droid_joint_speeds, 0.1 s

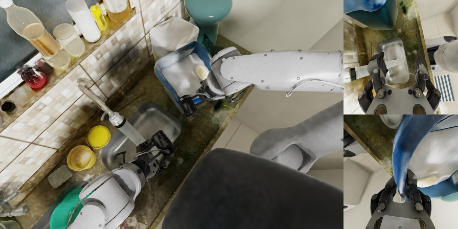R joints 112 -59 -87 -130 27 -32 57, 289 -312 262, 19 -9 -98, 89 -40 21, 9. L joints 3 -52 -30 -122 0 -22 -66, 288 -49 280, 0 -70 -71, -96 18 -19, 76. Camera 209 -5 869, 21 -26 -94, -79 -61 0

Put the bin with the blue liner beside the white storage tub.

[-0.55, 0.07, 0.51, 0.17, -0.18, 0.00, -0.09, 1.00, 0.00, 0.00, 0.00, 0.00, 0.00, 0.00, 0.00, 0.37]
